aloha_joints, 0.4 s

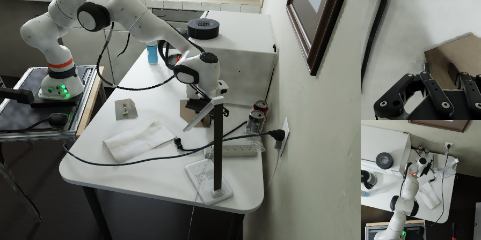R joints -28 55 6 -78 2 134 -86, 685 -265 14, 4 10 -99, -86 51 1, 40. Camera 497 -1176 795, 5 76 -64, 100 -7 0
[-0.482, 0.956, 0.102, -1.367, 0.034, 2.332, -1.497, 0.45]

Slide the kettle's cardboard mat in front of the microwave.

[-0.460, 0.832, 0.052, -1.626, -0.034, 2.433, -1.364, 0.45]
